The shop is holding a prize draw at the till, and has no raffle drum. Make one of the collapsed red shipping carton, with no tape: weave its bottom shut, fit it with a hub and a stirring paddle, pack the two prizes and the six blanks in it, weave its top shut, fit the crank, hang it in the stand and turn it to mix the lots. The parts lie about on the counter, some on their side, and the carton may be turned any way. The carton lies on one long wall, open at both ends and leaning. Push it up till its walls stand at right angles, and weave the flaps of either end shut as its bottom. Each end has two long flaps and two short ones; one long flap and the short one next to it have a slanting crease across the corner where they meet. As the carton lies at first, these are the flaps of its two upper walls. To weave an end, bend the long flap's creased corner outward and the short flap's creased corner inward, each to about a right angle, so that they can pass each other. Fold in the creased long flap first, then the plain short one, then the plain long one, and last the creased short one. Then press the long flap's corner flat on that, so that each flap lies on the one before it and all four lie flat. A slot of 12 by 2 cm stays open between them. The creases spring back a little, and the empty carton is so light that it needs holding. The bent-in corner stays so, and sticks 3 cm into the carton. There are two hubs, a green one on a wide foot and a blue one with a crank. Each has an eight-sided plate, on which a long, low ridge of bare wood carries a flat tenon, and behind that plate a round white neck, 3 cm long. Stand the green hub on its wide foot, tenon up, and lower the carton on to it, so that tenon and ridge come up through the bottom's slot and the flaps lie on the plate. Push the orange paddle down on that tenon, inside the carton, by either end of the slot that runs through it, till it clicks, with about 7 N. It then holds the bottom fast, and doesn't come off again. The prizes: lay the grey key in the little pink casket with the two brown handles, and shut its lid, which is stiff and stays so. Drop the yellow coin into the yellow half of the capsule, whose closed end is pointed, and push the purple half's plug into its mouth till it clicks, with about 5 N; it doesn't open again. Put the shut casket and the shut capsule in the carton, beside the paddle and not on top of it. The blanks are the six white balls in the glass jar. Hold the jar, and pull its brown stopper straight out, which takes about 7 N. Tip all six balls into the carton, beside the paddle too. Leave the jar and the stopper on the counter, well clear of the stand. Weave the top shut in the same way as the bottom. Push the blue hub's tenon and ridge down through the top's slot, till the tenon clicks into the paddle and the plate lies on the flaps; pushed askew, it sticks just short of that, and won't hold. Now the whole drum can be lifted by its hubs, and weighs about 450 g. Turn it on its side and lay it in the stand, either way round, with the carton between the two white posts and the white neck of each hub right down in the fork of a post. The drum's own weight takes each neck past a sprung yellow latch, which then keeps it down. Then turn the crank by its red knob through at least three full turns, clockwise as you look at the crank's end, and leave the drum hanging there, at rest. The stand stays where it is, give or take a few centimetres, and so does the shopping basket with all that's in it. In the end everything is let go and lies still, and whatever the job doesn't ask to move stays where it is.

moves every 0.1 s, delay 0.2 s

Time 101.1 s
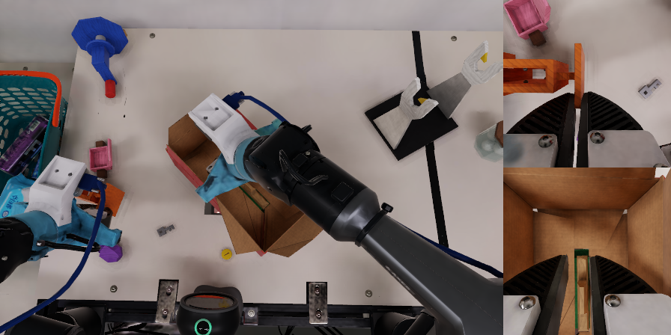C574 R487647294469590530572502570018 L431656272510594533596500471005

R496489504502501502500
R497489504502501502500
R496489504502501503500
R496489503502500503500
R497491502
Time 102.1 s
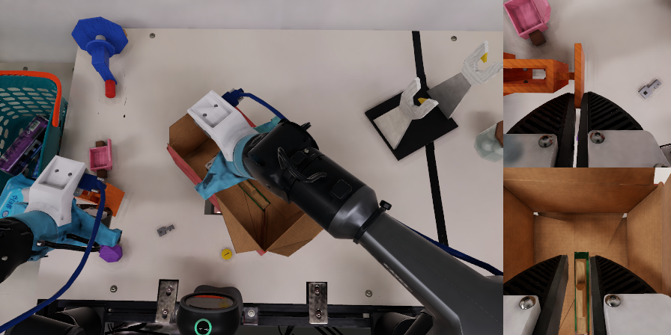C574 R486646295468589531572501569018 L431656272510594533596500471005

hold
hold
hold
R500501499500500499540 L507488507505500498497
R500500500500500499540 L514476514510501495497
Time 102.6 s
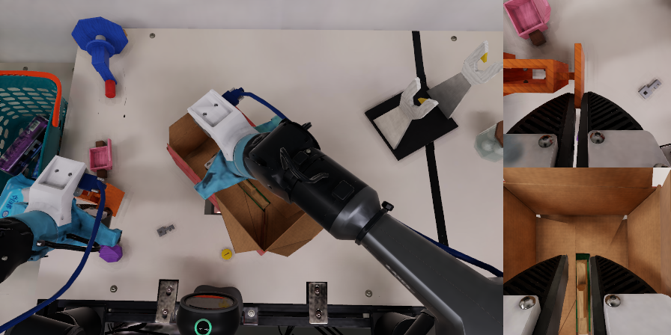C574 R486645295467589532572502569018 L431656272510594533596500471005

R500500500500500499540 L517470517513502494497
R504484495500500499531 L522461520517503491497
R508469491500500499519 L527453523520504489497
R511455488500500499496 L533444522521505487497
R513450487500500500490 L536439520521505486497
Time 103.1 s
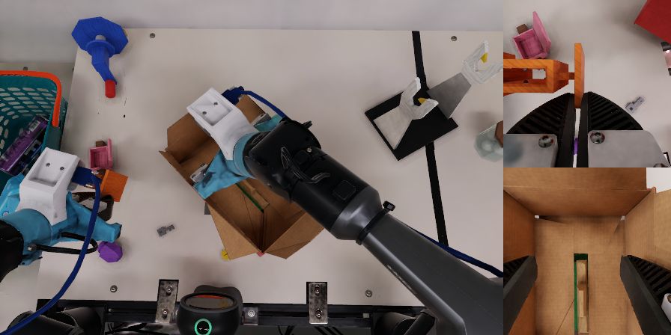C574 R486642295467589532572502569078 L435646277516588545595498469005

R514451486501500501483 L537437515520506485497
R514453485502500502489 L538436511519507485497
R522470482506498501494 L536444507515507486497
R530487479508497500500 L534451503512507488497
R536500477510496498500 L532456501509507490497
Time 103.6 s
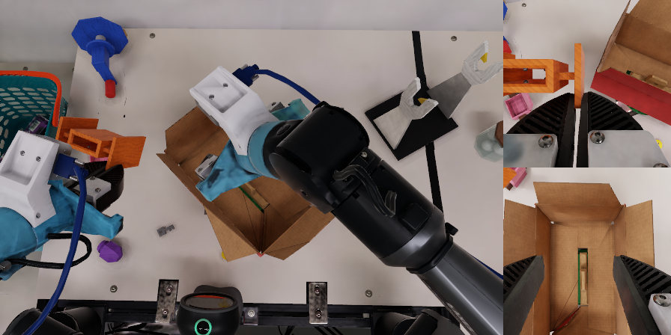C574 R491621291464586535572502569061 L449623284535569564591491460005

R525506485507496497500 L522470501506505493497
R525505486509496497500 L525474501504506495497
R527504484510495498500 L530477501503508496497
R533504480512494498500 L538474499502510496497
R536503479513494497500 L541484498499511499497
